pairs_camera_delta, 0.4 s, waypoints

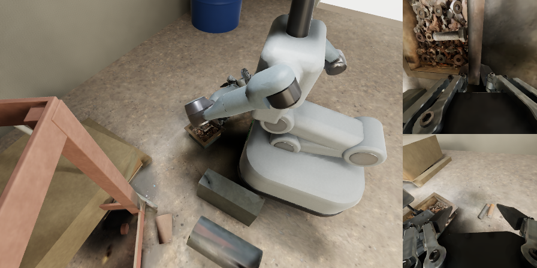R 117 -277 1319, -79 18 59, 22 -81 54, 101. L 126 -42 1341, -16 64 75, 72 -45 53, 23. Camera 1158, 0 -57 -82

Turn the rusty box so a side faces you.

L: position x=-2 y=-4 z=-5 rotation rx=-0.5 ry=-0.5 rz=-0.8 grip=-23
